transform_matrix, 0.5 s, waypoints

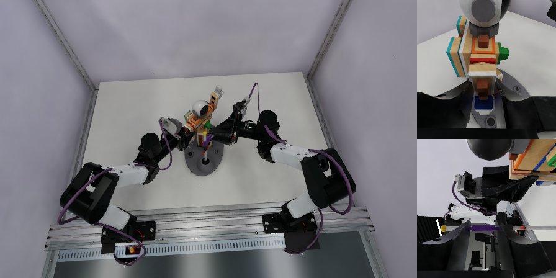R 275 -30 238, 26 96 2, 10 -1 -99, 43. L 342 58 158, 71 -71 -3, -71 -71 0, 31. Camera -179 4 974, 50 -2 -86, -6 -100 -1
right matrix: 0.959 0.103 0.265 0.275 -0.265 -0.008 0.964 -0.030 0.102 -0.995 0.020 0.238; gripper: 0.043
left matrix: 0.019 -0.707 0.707 0.342 -0.017 -0.707 -0.707 0.058 1.000 0.002 -0.025 0.158; gripper: 0.031

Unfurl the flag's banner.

right matrix: 0.956 0.108 0.273 0.272 -0.273 -0.012 0.962 -0.032 0.107 -0.994 0.018 0.243; gripper: 0.000
left matrix: 0.018 -0.706 0.708 0.342 -0.017 -0.708 -0.706 0.058 1.000 0.001 -0.025 0.158; gripper: 0.027
